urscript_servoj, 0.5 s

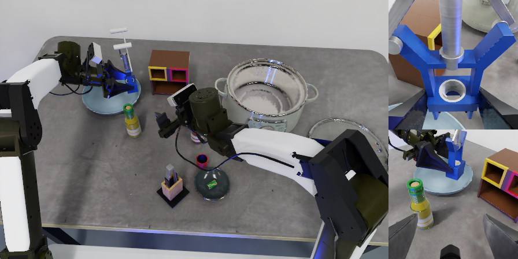R joints 40 103 64 17 -4 0, 397 54 158, 62 67 -41, 72 -69 -2, 70. L joints 5 135 110 -37 61 56, 538 194 106, 28 -86 -43, -94 -33 7, 46. Camera -78 -30 726, 58 2 -81, 5 -100 1
servoj([0.6999, 1.7964, 1.1138, 0.2993, -0.0761, -0.0065]) # right
rq_move(54) # right
servoj([0.0830, 2.3495, 1.9133, -0.6407, 1.0668, 0.9809]) # left
rq_move(122) # left

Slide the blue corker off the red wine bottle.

servoj([0.7199, 1.9718, 1.2720, 0.2767, -0.1787, -0.0689]) # right
rq_move(52) # right
servoj([0.1948, 2.5028, 2.0517, -0.6821, 1.0788, 1.0863]) # left
rq_move(255) # left
